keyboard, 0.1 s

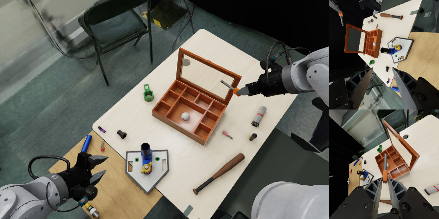R 238 606 387, -55 80 25, 79 40 47, 10. L -183 671 176, 47 68 56, -22 71 -67, 45. Camera 902, 0 88 47, 100 0 0

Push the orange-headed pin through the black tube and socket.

R> a12 f1 s7 k1 q1 j1 x10 L> x1
